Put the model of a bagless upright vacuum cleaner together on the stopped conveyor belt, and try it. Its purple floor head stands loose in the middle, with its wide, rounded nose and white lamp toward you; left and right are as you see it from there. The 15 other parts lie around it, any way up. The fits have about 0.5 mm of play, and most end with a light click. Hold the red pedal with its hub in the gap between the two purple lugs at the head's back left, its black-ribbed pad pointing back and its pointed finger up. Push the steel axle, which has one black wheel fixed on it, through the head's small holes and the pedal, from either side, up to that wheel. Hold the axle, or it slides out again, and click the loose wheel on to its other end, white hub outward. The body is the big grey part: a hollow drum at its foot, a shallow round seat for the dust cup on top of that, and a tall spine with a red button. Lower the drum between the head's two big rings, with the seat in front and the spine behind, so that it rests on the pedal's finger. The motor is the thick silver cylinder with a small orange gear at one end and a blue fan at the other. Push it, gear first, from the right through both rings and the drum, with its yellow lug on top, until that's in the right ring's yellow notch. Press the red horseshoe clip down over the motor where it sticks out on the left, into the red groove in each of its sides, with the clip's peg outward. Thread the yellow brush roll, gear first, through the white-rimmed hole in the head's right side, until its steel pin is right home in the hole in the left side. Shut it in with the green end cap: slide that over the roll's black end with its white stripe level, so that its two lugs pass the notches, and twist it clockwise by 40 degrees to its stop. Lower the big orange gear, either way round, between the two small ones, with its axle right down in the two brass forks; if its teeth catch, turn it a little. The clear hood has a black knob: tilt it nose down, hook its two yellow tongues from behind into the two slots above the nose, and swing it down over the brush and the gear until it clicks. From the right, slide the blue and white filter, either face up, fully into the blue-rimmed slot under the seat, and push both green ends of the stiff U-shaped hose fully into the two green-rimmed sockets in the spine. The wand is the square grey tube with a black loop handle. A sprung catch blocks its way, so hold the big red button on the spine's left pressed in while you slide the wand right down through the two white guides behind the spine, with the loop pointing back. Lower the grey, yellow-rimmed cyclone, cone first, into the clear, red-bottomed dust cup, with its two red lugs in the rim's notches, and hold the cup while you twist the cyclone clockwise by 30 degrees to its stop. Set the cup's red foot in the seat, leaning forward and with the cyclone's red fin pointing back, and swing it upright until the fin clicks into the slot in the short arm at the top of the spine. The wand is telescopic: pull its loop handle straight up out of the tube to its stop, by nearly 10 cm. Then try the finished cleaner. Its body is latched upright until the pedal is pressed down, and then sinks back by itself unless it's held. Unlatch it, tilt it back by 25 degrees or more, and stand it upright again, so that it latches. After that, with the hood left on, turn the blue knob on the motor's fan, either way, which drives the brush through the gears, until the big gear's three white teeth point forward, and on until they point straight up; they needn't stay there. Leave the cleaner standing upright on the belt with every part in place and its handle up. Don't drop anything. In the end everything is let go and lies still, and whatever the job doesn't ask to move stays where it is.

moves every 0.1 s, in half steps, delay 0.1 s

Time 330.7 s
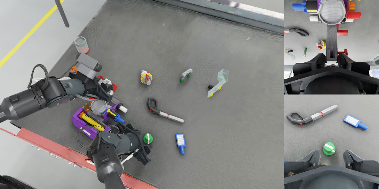C560 R504676306546583531560497420047 L469648348539572557417501556026

R493502509496496517500
R493504509501498513500
R492504512502498510500
R492504512505498507500
R492502512505498507500
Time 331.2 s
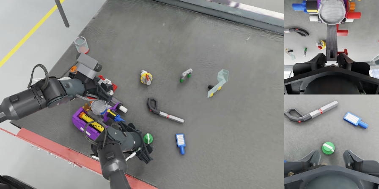C560 R505676306542586528560497420047 L469648348539572557417501556026

R492504512505498507500
R493504509504500505500
R496502506
hold
hold
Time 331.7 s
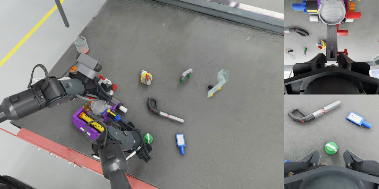C560 R504676307540586531561499421047 L469648348539572557417501556026

hold
hold
R505512502
R509520507
R511524507
